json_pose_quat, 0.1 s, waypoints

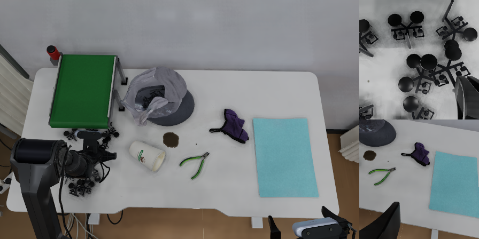R 90 -286 355, 75 9 -66, 16 -99 5, 125. L 344 287 68, 51 -2 -86, -5 -100 -1, 4. Camera 43 -4 1116, 37 0 -93, 0 -100 -1
{"right": {"position": [0.090, -0.286, 0.355], "rotation": [0.011, -0.907, -0.085, -0.412], "gripper": 0.125}, "left": {"position": [0.344, 0.287, 0.068], "rotation": [0.004, 0.964, -0.025, 0.265], "gripper": 0.004}}

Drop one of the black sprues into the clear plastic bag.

{"left": {"position": [0.344, 0.288, 0.069], "rotation": [0.001, 0.964, -0.021, 0.266], "gripper": 0.000}}
